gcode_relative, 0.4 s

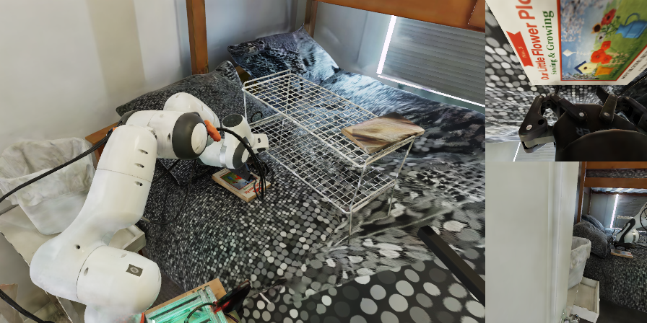R 624 475 11, 37 16 -91, -34 94 3, 88. Camera 67 -483 923, 36 70 -61, 89 -46 0

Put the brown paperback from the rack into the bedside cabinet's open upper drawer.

G91 G1 X-15.9 Y1.2 Z-0.6 A-0.7 B2.8 C5.0 S88.2
